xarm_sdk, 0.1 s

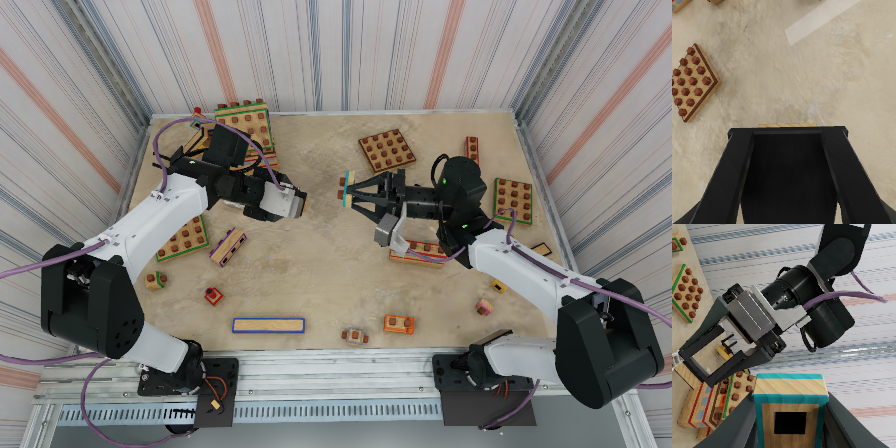R 264 -35 283, 13 99 0, 13 -1 99, 30. L 327 91 172, 23 -65 -73, -82 27 -50, 51. Camera -113 -6 845, 49 0 -87, -2 -100 -1
right.set_servo_cartesian([263.5, -35.4, 282.8, 90.1, -7.4, 172.3])
right.set_gripper_position(285)
left.set_servo_cartesian([327.2, 90.8, 171.8, -145.4, -28.1, -126.0])
left.set_gripper_position(476)

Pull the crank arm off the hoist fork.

right.set_gripper_position(0)
left.set_servo_cartesian([308.5, 102.4, 149.2, -159.1, -20.4, -119.8])
left.set_gripper_position(95)
